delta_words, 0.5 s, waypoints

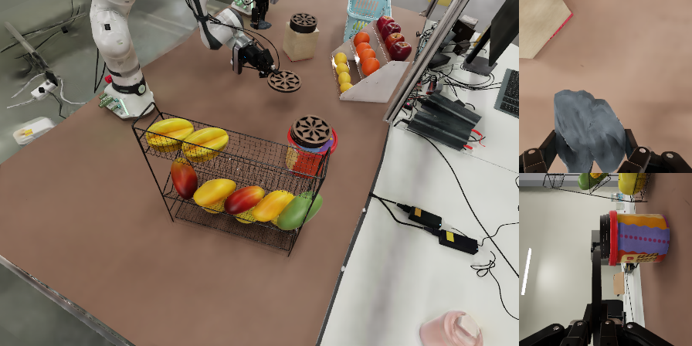R 109 681 979, 63 3 -78, -3 100 1, 10. L 44 696 1388, 0 100 1, -41 0 -91, 75. Camera 871, 5 81 58, 100 -6 0

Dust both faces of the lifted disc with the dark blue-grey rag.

R left 41 down 13 away 77 tipnear 1 ccw 8 tipright 2 close 10 L right 17 up 9 near 47 tipaway 0 close 40
